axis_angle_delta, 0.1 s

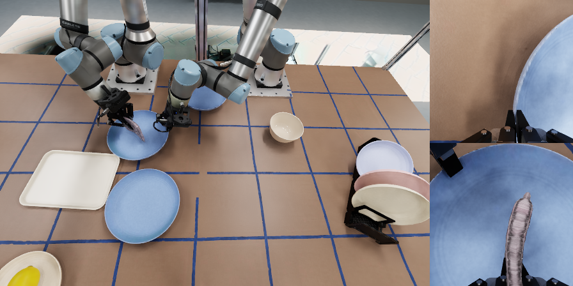R 360 -293 48, 19 34 -92, 87 -50 0, 6. L 359 -140 37, 7 -35 -93, 20 -91 36, 4. Camera 813 17 707, -50 6 -87, 2 100 6

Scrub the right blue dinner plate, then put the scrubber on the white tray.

right position: 2.2 -0.4 0.1; rotation: -0.26 -0.60 0.76 0.1; gripper: 0.0
left position: 0.0 0.0 0.0; gripper: 0.0
